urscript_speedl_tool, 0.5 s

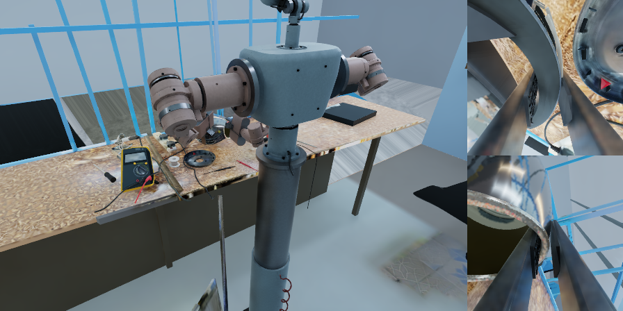R -31 580 1414, -45 3 89, 19 -97 13, 10. L -156 675 1351, 1 93 36, -52 31 -79, 19. Camera 742, 0 49 87, 100 0 0

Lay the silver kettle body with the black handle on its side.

speedl(in_tool([-0.009, -0.025, 0.007, -0.10, -0.04, 0.11]), a=5) # right
rq_move(255) # right
speedl(in_tool([-0.020, 0.001, 0.017, -0.04, -0.10, 0.11]), a=5) # left
rq_move(255) # left
